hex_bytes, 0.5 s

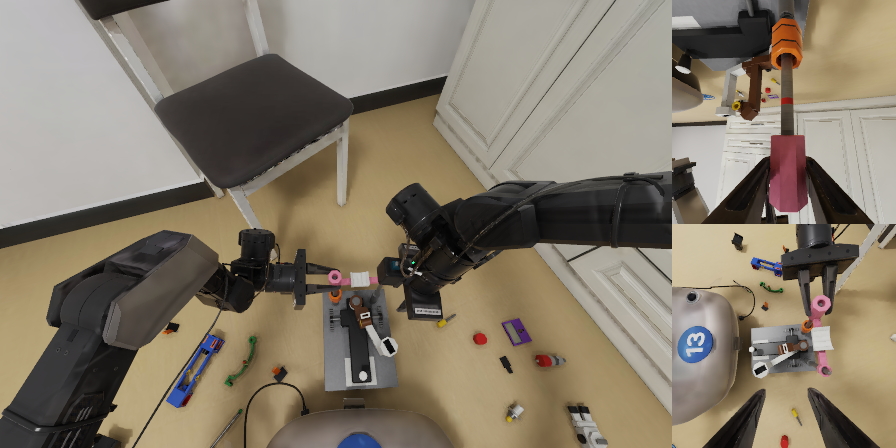R 113 458 121, -19 98 -7, 1 7 100, 40. L -5 539 177, 97 24 5, -6 1 100, 28. Camera 823, 0 86 51, 100 0 0

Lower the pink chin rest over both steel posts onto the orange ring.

800800800800800800955A0A7F18828148107CBDF1
